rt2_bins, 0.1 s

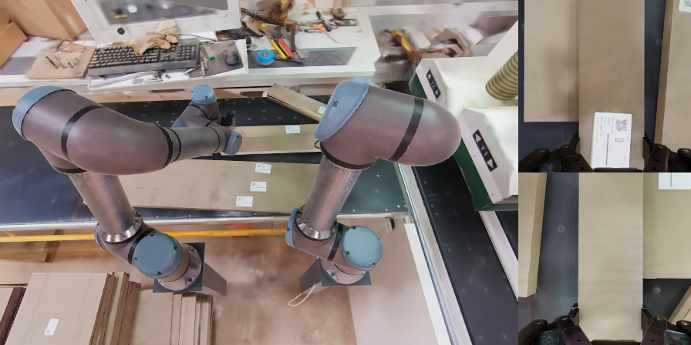R 475 -344 27, -1 0 -100, 100 -1 -1, 70. L 478 165 24, 0 0 -100, -100 1 0, 70. Camera -154 -8 975, 47 0 -88, -3 -100 -2

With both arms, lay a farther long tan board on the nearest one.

0 128 128 129 128 128 128 94 128 128 129 128 128 128 94
